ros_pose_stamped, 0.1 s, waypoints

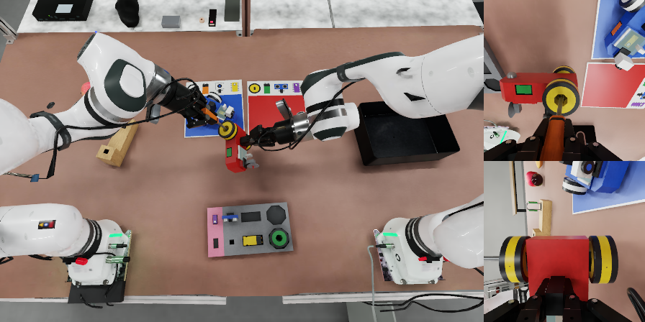R 311 17 165, -2 90 -43, 1 -43 -90, 19. L 338 119 277, 0 -60 -80, 100 1 0, 21. Camera -56 18 936, 36 1 -93, 0 -100 -2
right_pose: {position: {x: 0.3115, y: 0.0173, z: 0.1646}, orientation: {x: -0.845, y: -0.008, z: 0.006, w: 0.534}}
right_gripper: {position: 0.0194}
left_pose: {position: {x: 0.3381, y: 0.1192, z: 0.2765}, orientation: {x: 0.667, y: 0.674, z: -0.226, w: 0.224}}
left_gripper: {position: 0.0206}

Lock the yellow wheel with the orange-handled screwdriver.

right_pose: {position: {x: 0.3110, y: 0.0178, z: 0.1647}, orientation: {x: -0.844, y: -0.006, z: 0.004, w: 0.536}}
right_gripper: {position: 0.0000}
left_pose: {position: {x: 0.3372, y: 0.1195, z: 0.2772}, orientation: {x: 0.735, y: 0.597, z: -0.217, w: 0.236}}
left_gripper: {position: 0.0003}
